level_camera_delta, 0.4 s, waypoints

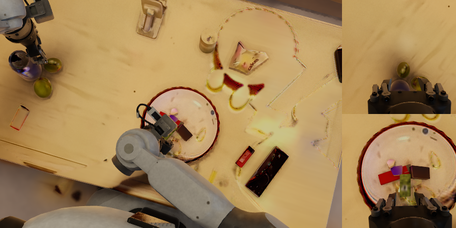R -19 1232 158, 20 96 21, 71 1 -70, 41. L -355 1124 377, 0 100 0, 35 0 -94, 59. Camera 1266, 0 98 18, 100 0 0

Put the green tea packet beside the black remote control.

R500500501500500500496 L500500500500500500501
